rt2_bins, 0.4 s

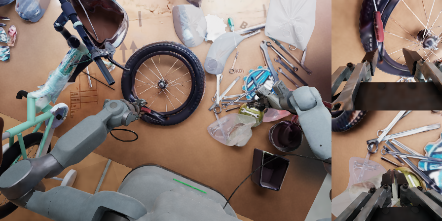R 494 -129 130, -17 38 -91, 88 -37 -31, 7. L 284 328 151, 21 -20 -96, 98 5 21, 46. Camera 265 207 1304, 4 2 -100, 38 -92 0

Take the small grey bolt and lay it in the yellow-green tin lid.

0 133 95 95 70 106 169 255 117 149 119 142 164 151 140
